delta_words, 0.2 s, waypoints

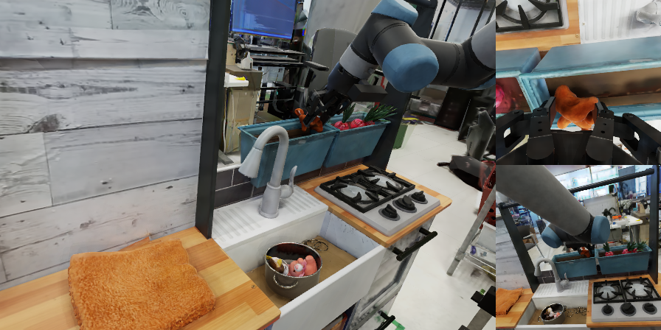R 204 209 756, -26 90 36, -85 -3 -53, 42. Camera 509, 6 43 90, 99 -14 0

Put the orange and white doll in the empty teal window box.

R down 2 tipaway 0 close 40
